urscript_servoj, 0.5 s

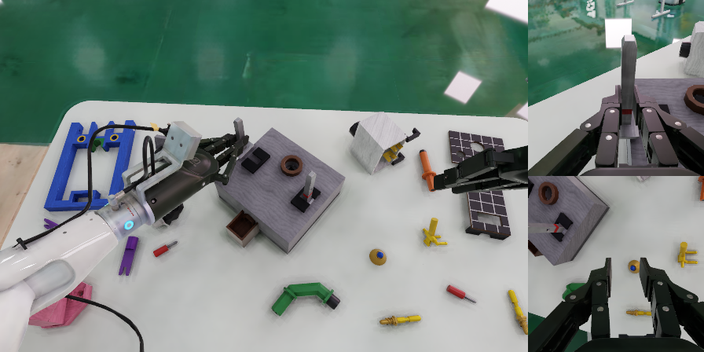R joints 127 -33 -82 71 -75 -79 106, 463 -259 223, 26 36 -90, 0 -93 -37, 29. L joints -61 68 23 -42 51 41 22, 616 67 122, 74 -62 -27, -64 -77 0, 11. Camera 238 -3 651, 49 4 -87, 2 -100 -3
servoj([2.2099, -0.5786, -1.4391, 1.2443, -1.3148, -1.3730, 1.8579]) # right
rq_move(177) # right
servoj([-1.0703, 1.1806, 0.3979, -0.7263, 0.8935, 0.7098, 0.3805]) # left
rq_move(226) # left

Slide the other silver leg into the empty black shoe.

rq_move(173) # right
servoj([-1.0882, 1.1920, 0.3904, -0.6708, 0.8891, 0.7424, 0.4185]) # left
rq_move(255) # left
